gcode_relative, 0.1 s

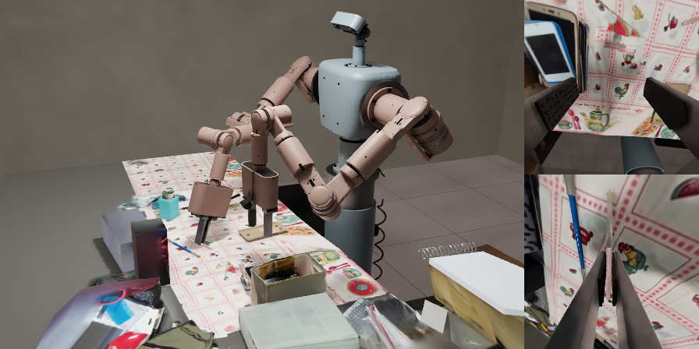R 559 45 21, 34 17 -93, -84 -40 -38, 6. L 420 224 123, 0 0 -100, 18 -98 -1, 82. Camera 937 1681 852, -32 -88 -34, -94 34 0

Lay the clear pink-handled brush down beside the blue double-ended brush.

T1 G91 G1 X-0.2 Y-1.1 Z1.6 A0.0 B0.0 C0.0 S20.6
